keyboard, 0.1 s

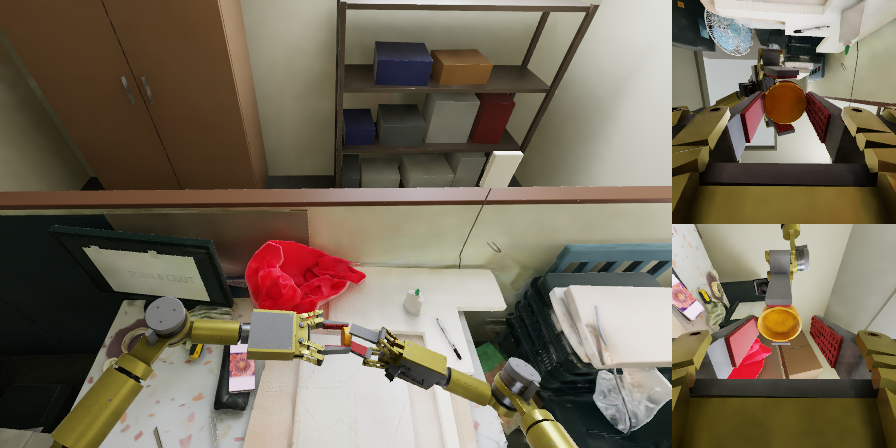R 44 675 311, -93 -19 31, 21 -98 2, 59. L 28 676 310, 98 21 6, -6 1 100, 45. Base. Camera 982, 1 72 70, 100 -2 0

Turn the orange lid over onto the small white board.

R> f2 x4 L> a2 f2 s1 x5
